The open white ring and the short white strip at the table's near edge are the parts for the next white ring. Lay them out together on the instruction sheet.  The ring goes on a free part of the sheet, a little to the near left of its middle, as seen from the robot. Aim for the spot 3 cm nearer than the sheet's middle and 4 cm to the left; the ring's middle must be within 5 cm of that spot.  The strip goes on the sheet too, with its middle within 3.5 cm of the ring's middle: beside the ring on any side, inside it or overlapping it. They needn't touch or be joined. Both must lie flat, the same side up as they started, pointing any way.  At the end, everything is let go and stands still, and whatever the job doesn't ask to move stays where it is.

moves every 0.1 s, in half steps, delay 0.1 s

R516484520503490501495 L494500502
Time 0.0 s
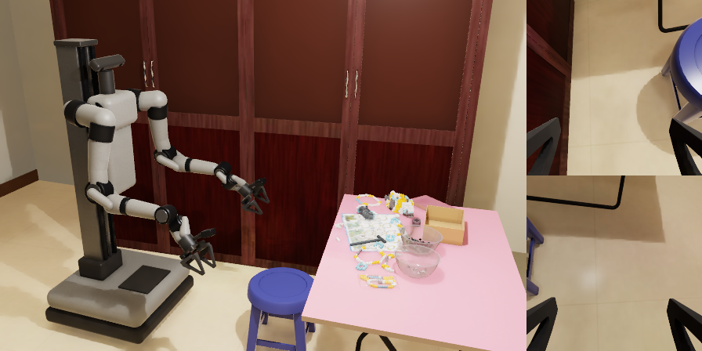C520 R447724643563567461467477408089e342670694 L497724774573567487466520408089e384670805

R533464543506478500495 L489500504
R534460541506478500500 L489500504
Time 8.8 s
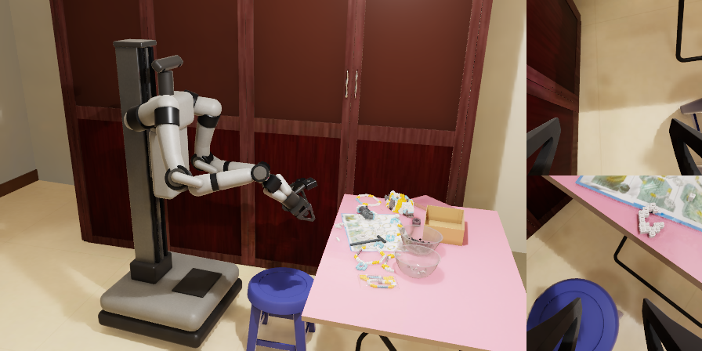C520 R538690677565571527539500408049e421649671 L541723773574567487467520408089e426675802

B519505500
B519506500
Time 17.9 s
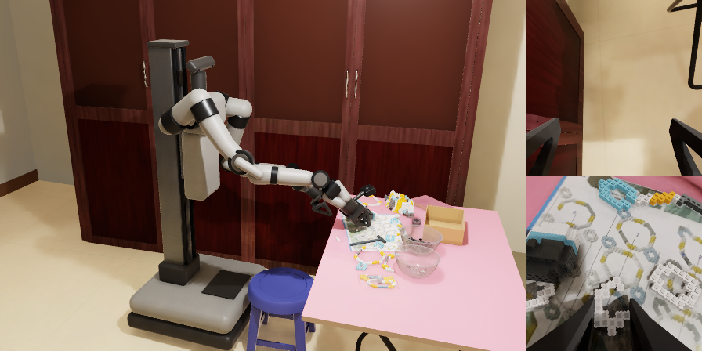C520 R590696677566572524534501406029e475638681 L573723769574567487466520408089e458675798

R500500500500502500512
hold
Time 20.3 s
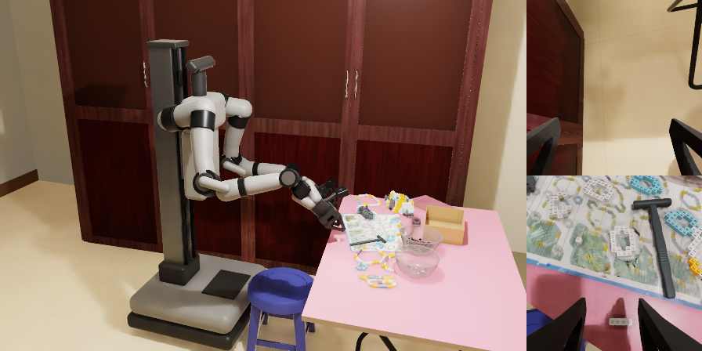C520 R562689653568571515522500402042e446651663 L573723770574567487467520408089e458675798

R493514494
R493518492
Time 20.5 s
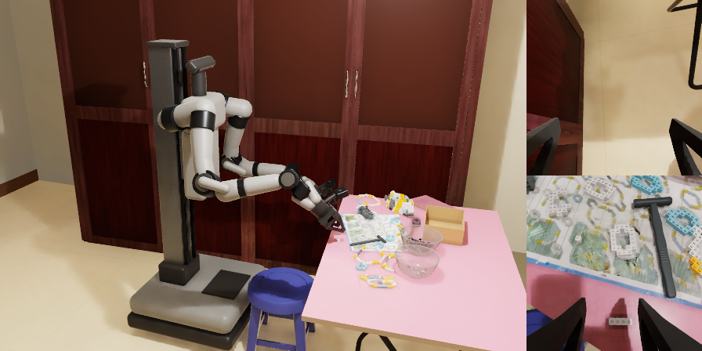C520 R562689653569571515522500402042e445652664 L573723770574567487467520408089e458675798

R493516492500502500500
R495510493
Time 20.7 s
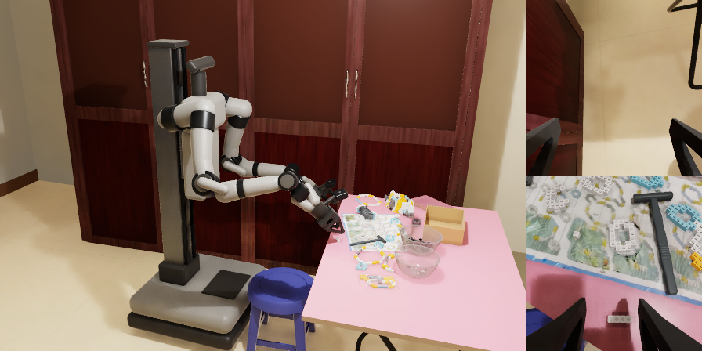C520 R561691653569571515522500402042e445652664 L573723770574567487467520408089e458675798

R497504497
hold
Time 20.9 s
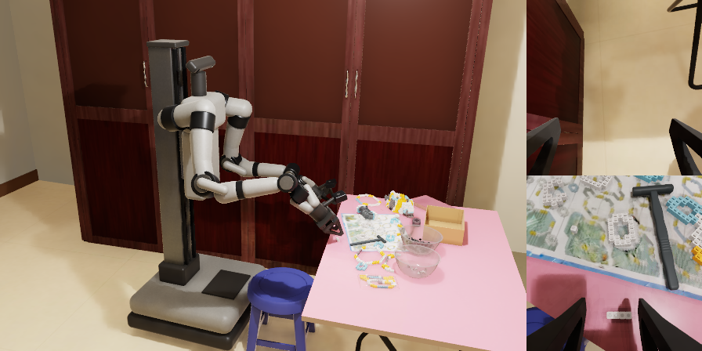C520 R561692652568571515521501402042e444653664 L573723770574567487467520408089e458675798

hold
hold
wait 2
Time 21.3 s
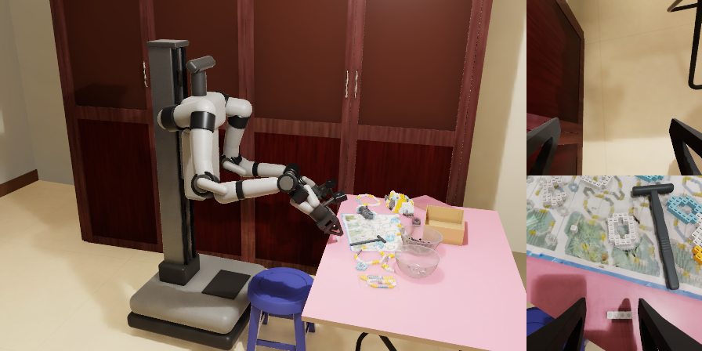C520 R561692652569571515521501402042e444653664 L573723770574567487467520408089e458675798

R500510494
R499518492
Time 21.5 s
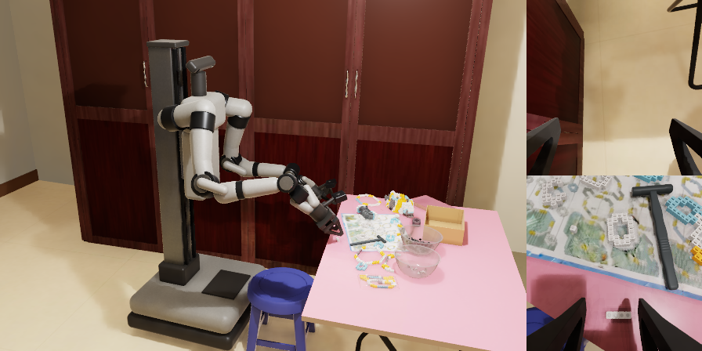C520 R561692652569571515521500402042e444653664 L573723770574567487467520408089e458675798

R495524493
R496522495
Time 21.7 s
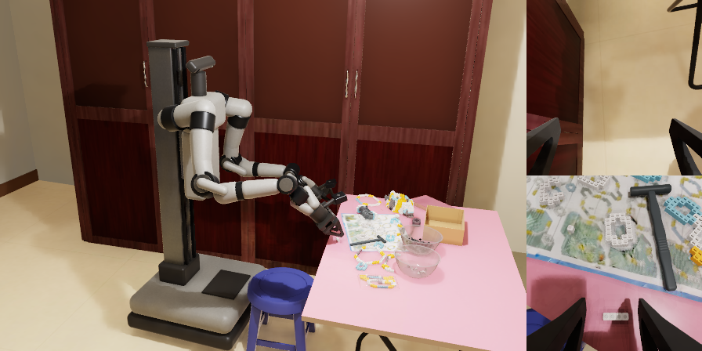C520 R561694651569570515521500402042e444653664 L573723770574567487467520408089e458675798

R497514497
R499512498
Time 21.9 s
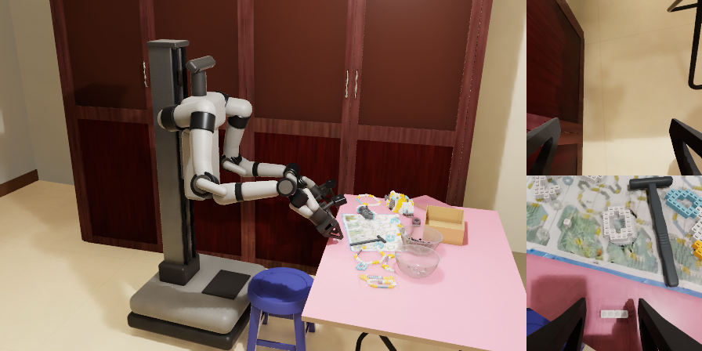C520 R561695651569571515521501402042e444653664 L573723770574567487467520408089e458675798

R500514500
R500518500
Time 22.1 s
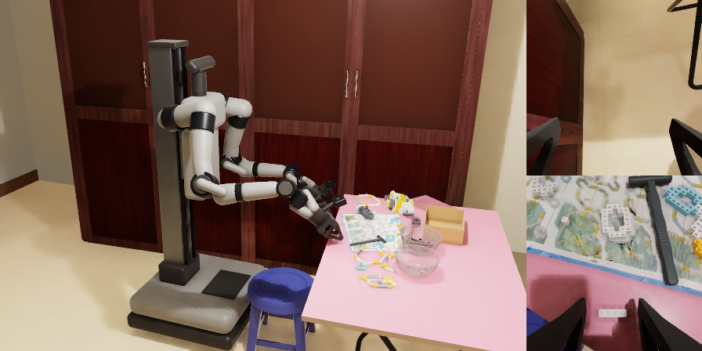C520 R560696650569571515521500402042e444653664 L573723770574567487467520408089e458675798

R499516503
R500510504
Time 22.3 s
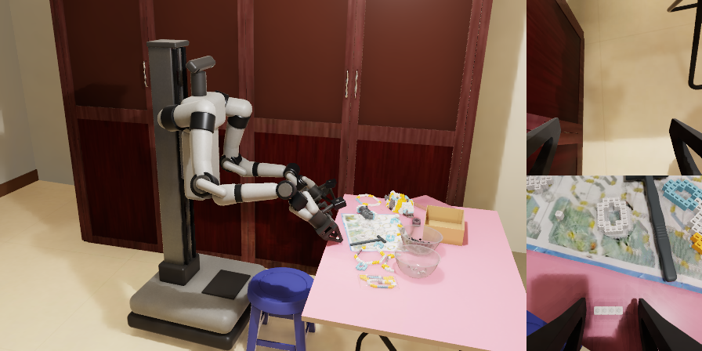C520 R560698649569571514520500402042e444653664 L573723770574567487467520408089e458675798

R502504506
R502504506
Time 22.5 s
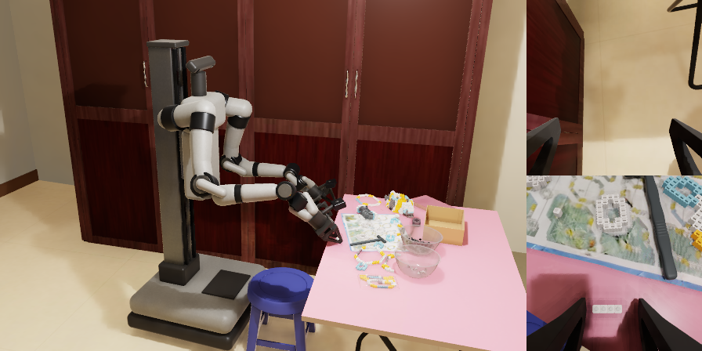C520 R560698649569571514521500402042e444653664 L573723770574567487467520408089e458675798

R502504506
hold
hold
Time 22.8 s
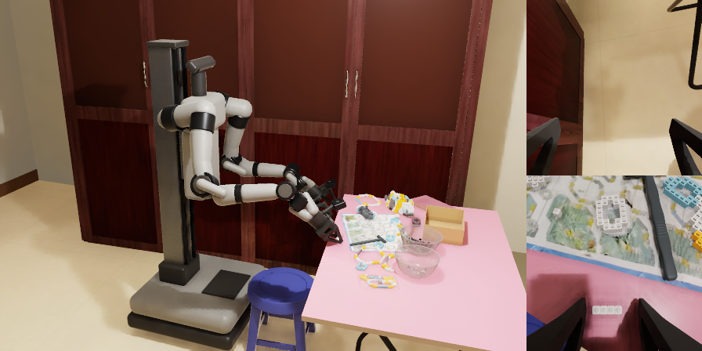C520 R560698650569571514520500402042e444653664 L573723770574567487467520408089e458675798

hold
R501502502501498502474
R499502503501498502474
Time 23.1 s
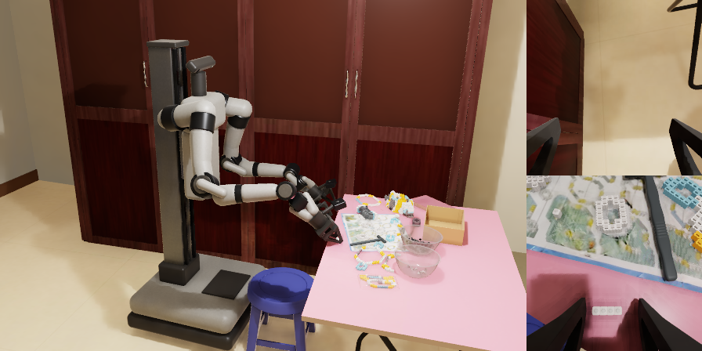C520 R560698650569571515521500402037e444653664 L573723770574567487466520408089e458675798

R497502499501500502485
hold
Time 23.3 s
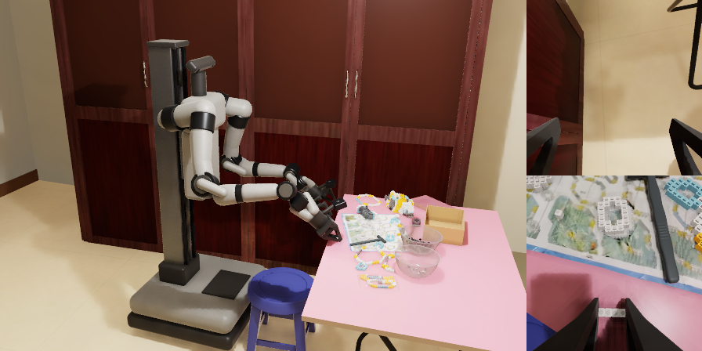C520 R560698650569571515521500402021e444653664 L573723770574567487466520408089e458675798

R498500501500500500495
R500500500500500500495
